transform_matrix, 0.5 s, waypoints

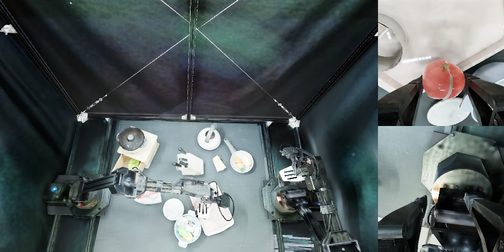R 42 -432 171, -12 11 -99, 21 -97 -14, 50. L -44 -62 37, -14 3 -99, -99 5 14, 49. Camera -211 10 1227, 44 -1 -90, 2 -100 2
right matrix: 0.969 0.212 -0.125 0.042 0.226 -0.968 0.113 -0.432 -0.097 -0.138 -0.986 0.171; gripper: 0.050
left matrix: -0.055 -0.989 -0.136 -0.044 -0.998 0.052 0.028 -0.062 -0.021 0.138 -0.990 0.037; gripper: 0.049

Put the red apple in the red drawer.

right matrix: 0.969 0.213 -0.124 0.042 0.227 -0.967 0.114 -0.431 -0.096 -0.139 -0.986 0.171; gripper: 0.049
left matrix: -0.571 -0.815 -0.102 0.024 -0.821 0.566 0.072 0.034 -0.001 0.124 -0.992 0.121; gripper: 0.037
